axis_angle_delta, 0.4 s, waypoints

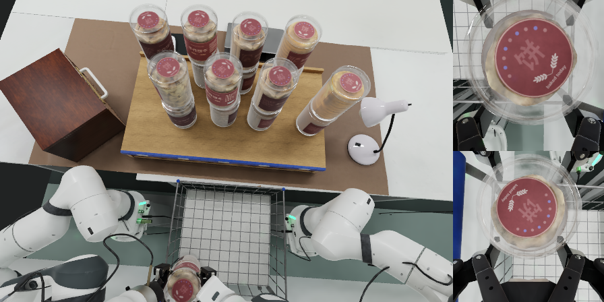R -237 43 172, -2 48 -88, 100 2 -1, 78. L -235 133 178, -3 -19 -98, -100 0 3, 78. Camera 2 -1 970, 27 -2 -96, 8 -100 4

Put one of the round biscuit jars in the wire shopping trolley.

right position: 1.5 0.8 -1.1; rotation: 0.92 0.01 -0.39 2.6; gripper: 7.8
left position: 1.5 -1.3 -0.9; rotation: -0.81 -0.48 0.34 1.3
